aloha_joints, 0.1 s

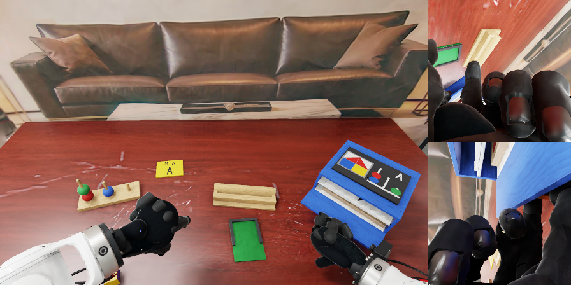R joints -33 -31 -32 -84 -111 47 4, 465 -313 40, 67 -49 -56, -68 -70 -21, 10, tips -46 -146 166, -21 -159 155, -30 -151 102, -14 -149 95, -3 -130 70. L joints 102 -62 -76 -116 102 -28 0, 408 86 127, 22 -25 -94, 77 -55 33, 40, tips -33 131 203, -15 171 193, -1 133 118, 2 131 100, 14 126 83. Camera 165 -9 616, 73 1 -68, 1 -100 0
[1.773, -1.085, -1.325, -2.017, 1.776, -0.495, -0.001, 0.43, -0.033, 0.131, 0.203, -0.015, 0.171, 0.193, -0.001, 0.133, 0.118, 0.002, 0.131, 0.100, 0.014, 0.126, 0.083, -0.570, -0.548, -0.562, -1.473, -1.936, 0.815, 0.069, 0.10, -0.046, -0.146, 0.166, -0.021, -0.159, 0.155, -0.030, -0.151, 0.102, -0.014, -0.149, 0.095, -0.003, -0.130, 0.070]

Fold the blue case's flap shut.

[1.773, -1.085, -1.325, -2.017, 1.776, -0.495, -0.001, 0.43, -0.033, 0.130, 0.203, -0.015, 0.172, 0.193, -0.001, 0.133, 0.118, 0.002, 0.131, 0.100, 0.014, 0.126, 0.084, -0.550, -0.518, -0.561, -1.506, -1.893, 0.793, 0.013, 0.00, -0.046, -0.146, 0.166, -0.021, -0.159, 0.155, -0.030, -0.151, 0.102, -0.014, -0.149, 0.095, -0.003, -0.130, 0.070]
